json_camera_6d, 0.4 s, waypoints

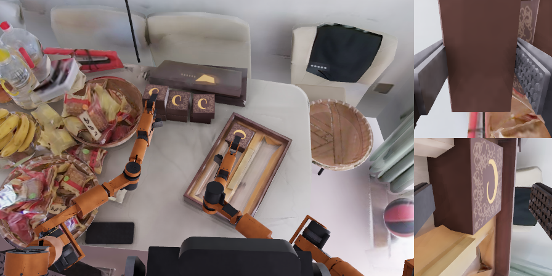R 107 26 1447, 30 -58 76, 22 -73 -65, 71. L -198 -137 1443, 12 -73 68, -5 68 73, 45. Camera 1364, 2 -45 -89
{"right": {"position": [0.107, 0.026, 1.447], "rotation": [-0.929, -0.358, 0.090, 0.219, -0.731, -0.647], "gripper": 0.071}, "left": {"position": [-0.198, -0.137, 1.443], "rotation": [0.992, 0.122, -0.044, -0.051, 0.676, 0.735], "gripper": 0.045}}

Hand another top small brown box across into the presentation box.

{"right": {"position": [0.107, 0.026, 1.447], "rotation": [-0.929, -0.358, 0.090, 0.219, -0.731, -0.647], "gripper": 0.073}, "left": {"position": [-0.195, -0.141, 1.423], "rotation": [0.991, 0.123, -0.044, -0.051, 0.676, 0.736], "gripper": 0.037}}
